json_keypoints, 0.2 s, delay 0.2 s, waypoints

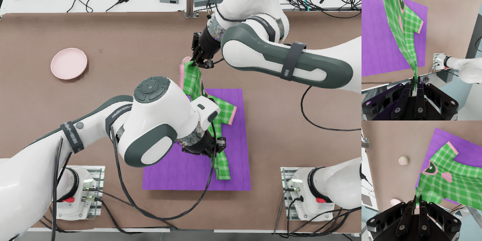R 402 -5 375, 4 36 -93, -94 -30 -16, 12. L 73 -53 379, -17 -42 -89, 0 -91 42, 12. Camera -39 31 1042, 32 2 -95, 0 -100 -2
{"right": {"points": [396.8, -48.7, 486.4, 416.8, -0.7, 377.1, 387.0, -10.2, 372.0]}, "left": {"points": [93.1, -2.7, 485.9, 73.3, -67.3, 385.5, 73.2, -38.6, 372.0]}}

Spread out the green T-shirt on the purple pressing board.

{"right": {"points": [397.3, 1.1, 437.4, 415.4, 43.6, 326.2, 396.4, 37.8, 322.7]}, "left": {"points": [85.0, 52.3, 407.7, 68.2, -7.3, 304.4, 68.3, 10.8, 295.9]}}
